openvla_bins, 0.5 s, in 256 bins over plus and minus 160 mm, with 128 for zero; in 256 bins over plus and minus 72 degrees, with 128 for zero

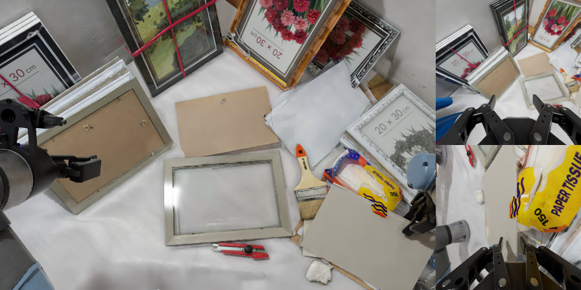R 501 213 876, -27 73 62, 42 -49 76, 44. L -262 22 589, 5 -11 99, 99 13 -4, 88. Camera 972, 0 -38 -93

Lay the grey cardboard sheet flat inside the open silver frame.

129 127 128 128 128 128 12 128 128 128 128 128 128 255
